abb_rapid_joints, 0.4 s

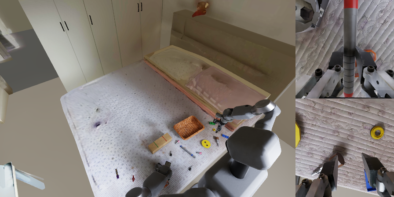R joints 65 18 -151 85 80 -28 -20, 322 -566 94, 3 1 -100, 39 -92 0, 39. L joints -10 -39 90 -113 -73 41 -17, 303 156 47, 10 -16 -98, -86 -51 0, 17. Camera 41 520 1495, 56 -40 -73, -58 -81 0
T_ROB_R: MoveAbsJ [64.9,17.9,-150.7,84.8,79.9,-28.3,-19.7], vmax, fine, tool0;
T_ROB_R: g_MoveTo 39.0;
T_ROB_L: MoveAbsJ [-9.9,-39.3,90.1,-112.5,-73.5,41.4,-16.9], vmax, fine, tool0;
T_ROB_L: g_MoveTo 17.3;

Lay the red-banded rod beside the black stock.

T_ROB_R: MoveAbsJ [65.9,15.4,-156.3,79.2,74.3,-22.8,-25.2], vmax, fine, tool0;
T_ROB_R: g_MoveTo 39.6;
T_ROB_L: MoveAbsJ [-9.0,-48.9,88.0,-110.0,-89.1,39.2,-30.2], vmax, fine, tool0;
T_ROB_L: g_MoveTo 0.0;
